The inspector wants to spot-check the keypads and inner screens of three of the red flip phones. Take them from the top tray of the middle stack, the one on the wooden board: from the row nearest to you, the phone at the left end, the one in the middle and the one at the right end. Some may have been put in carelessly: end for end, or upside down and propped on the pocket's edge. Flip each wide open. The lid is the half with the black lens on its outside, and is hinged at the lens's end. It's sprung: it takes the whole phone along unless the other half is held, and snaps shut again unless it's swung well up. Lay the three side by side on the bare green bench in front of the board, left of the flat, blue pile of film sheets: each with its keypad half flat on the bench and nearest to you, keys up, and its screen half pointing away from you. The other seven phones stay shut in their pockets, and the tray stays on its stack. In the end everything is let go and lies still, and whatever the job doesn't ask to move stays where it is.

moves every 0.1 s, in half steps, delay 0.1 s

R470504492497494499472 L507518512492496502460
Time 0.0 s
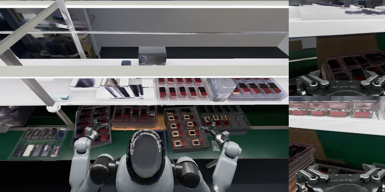C551 R616742382466528590594500535102e602755242 L420745393528527592596497471102e398747237

R442506486495488496472 L512534523481490504460
R448506487495488496480 L517522520486494504468e453484530
R448508487495490496495e515470470 L519520519489496504488e420444529
R437510484494488494500e521462464 L516536523481492507500
R423512481491482493500 L522542524478490506500
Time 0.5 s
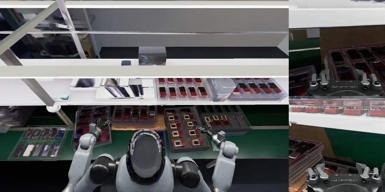C551 R603744379459532585590498544075e603751238 L421754399519542589598497481060e386742245

R453504488496490498500 L516524516488496503500e433442547
R453504488496490498500 L514524515489496504500e448456554
R439508483495488496500e521462476 L509536523481490507500
R426508481494484494500e528454474 L518538526480492505500
R452510487495488496500 L510520517489496504500e463456562
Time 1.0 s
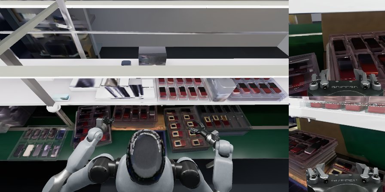C551 R588745375451537579584497554075e607745234 L425762404511556582599498489060e370730263

R453506488496490498500 L505518513490496503500e463444555
R439506483493488497500e524464490 L507524515489494504500
R425506480492484495500e533454489 L507526519487494505500
R452508487495488496500 L504514511492496502500e475438555
R453508488495490496500 L499504505e473426528
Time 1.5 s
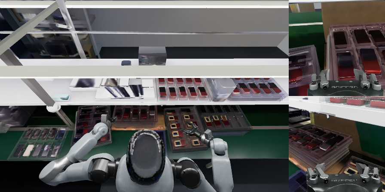C551 R575746371445542572579498562075e612737232 L427767407506563577600499493060e363720278

R440508485495488496500e531462500 L496504500
R425506480495484496500e539450502 L499506498
R453508484495488496500 Le487448513
R452508487495488496500 Le485434518
R439508483493488497500
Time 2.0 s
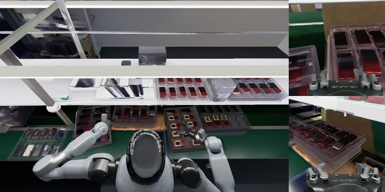C551 R563748368440547564572498569075e619729233 L427767407505563577600500493060e359708282

R425506480495484496500e542452524
R452502487498490497500e539446514 Le493456511
R453510484495488496500 Le492448514
R447506485495488496500
R443504483495488496500
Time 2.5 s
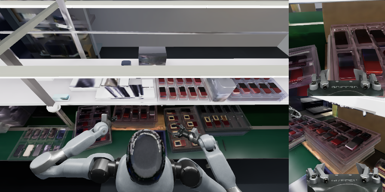C551 R549750365435551556565499576075e626721238 L427767407505563577600500493060e358702284

R452502487496490498500e536452532
R473502493497494499500e531448524
R480506491498494497500 Le497474507
R479504492498494497500 Le497476507
R476502491497494499500
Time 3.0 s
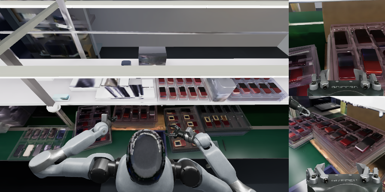C551 R541750362433554551560499580075e632713244 L427767407505563577600500493060e358700285

R480502493e517466520
R484502496499496498500e517462520
R484504493498494497500
R485502495
R485502495499496498500
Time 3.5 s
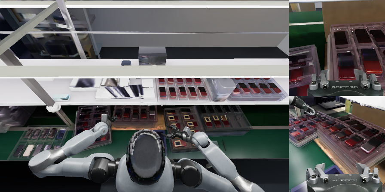C551 R537751361432555548558500582075e635707249 L427767407505563577600500493060e358699285

R488500496e508482514
R495500499e504486507
hold
hold
hold
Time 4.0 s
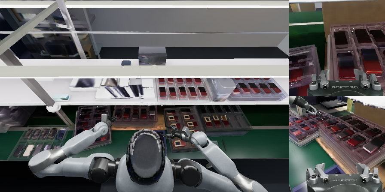C551 R536751361431555547557500582075e636705251 L427767407505563577600500493060e359695290

L510516520500498500500
L518534538500496500500
L516544546499496505500e539752491
L517546541498496504500e527886421
L493536544501488502500e527896393
Re504482502 L480536552502486503500e539868402
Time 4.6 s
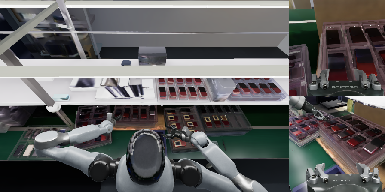C551 R536751361431555547556500583075e636705251 L436774415507564577600498493060e362683308

Re504480502 L473540544501486502500e541834401
L476544531501488502500e543802400
L488532512e539764397
L498520504e535746391
L496514500498500501477e533744384
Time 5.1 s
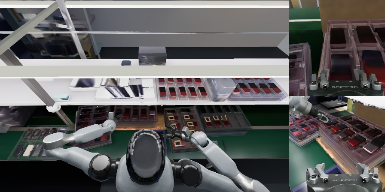C551 R536751361431555547556500583075e637703251 L433782421501563578600499499060e363696311

L497506499498500501477e531744381
L497502499500500500484e531742381
L499502498500500500484e530742379
L499502498500500500484e531742381
R492498502499496503500 L498484497e527732381
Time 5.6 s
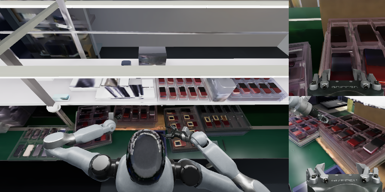C551 R536751361431555547556500583075e637702253 L433782421501563578600499499053e362696311

R481498504498490504500 L499464494e522720384
R479502508495484503500e522460564 L500444481e514698382
R477502512495482503500e522454575 L499436468e506674385
R479506512495484503500 L503444451503502498490e498642384
R480504510495484503500 L507452442504504500490e492606393
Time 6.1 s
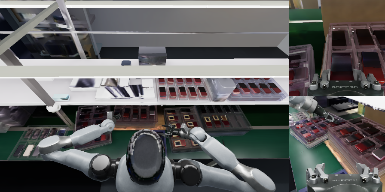C551 R529750362423553536545505589075e641694266 L432772414501563577600499499053e360694303

R485506507495488503500 L509464445504504500490e492580409
R483506510496486505500 L531468463510516494490e490534425
R476504510495482508500 L548472471519526489490e492488440
R475506513495482508500 L548482476519528489490e496458463
R474508511495482508500 L548490478516528488490
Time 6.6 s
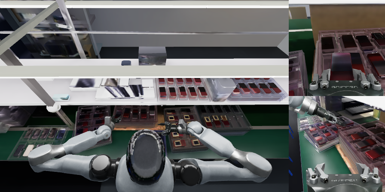C551 R522749364415549521530510595075e641686283 L441764404519554582598494482053e358690289

R476510510495482508500 L542490480518528487490e506416510
R477508512495482508500 L536492478516528488490e509404527
R477508512496482509500 L532494476514528489490e512392547
R476506514499482510500 L531490474516528488490e513390560
R476508514499484510500 L526492470514528489490e514388573
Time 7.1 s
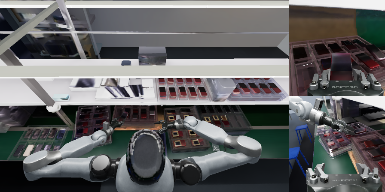C551 R514749365409540504511515598075e637680303 L455761398548537580587487453053e357689281

R476506514500484512500 L525494468513528487490e514392582
R477506512498482513500 L524494467513528487490e512398591
R477508512500484512500 L521496464512530488490e511408592
R478508513501486513500 L520494463512530488490e511418592
R478506511501484513500 L517494462513530487490e507432589
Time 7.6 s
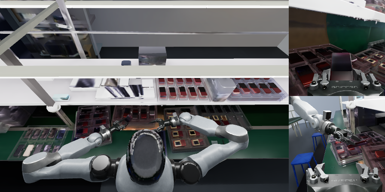C551 R507749367405528489493515599075e631681319 L463758387573521566569485429053e357688281

R477508512503484512500 L521494457512530486490e505448583
R474508511504486514500 L517498457511530487490e504466572
R461512505502490511500 L516496453511530487490e503484559
R453514500501492506500 L510498459509526488490e502500543
R464508498500496504500 L506500475505516492490e503502528
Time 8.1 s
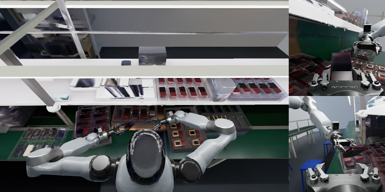C551 R497751367404518478480511597075e623685331 L469756374590504543543485411053e358690287

R474506499 L506498478505514492490e501514513
R476506498e484492519 L509494472504518491490
R475504494e482488520 L506500475503516493490e500536493
R481506492 L504498484504510495490e501542478
R491504496 L503498489502506496490e499542468
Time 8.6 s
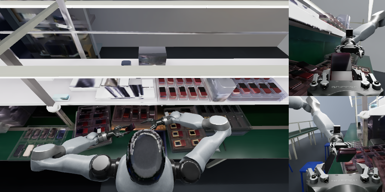C551 R491752367404517478480511597075e619686337 L471756368595497531530486406053e358691293

R491504496 L502498492502506496490e498548462
R488504496 L503498489502506496490e499554456
R487504494 L503498486502508496490e498562450
R487504494 L503496486504508495490e498568443
R487506494 L503496489504506495490e499576436
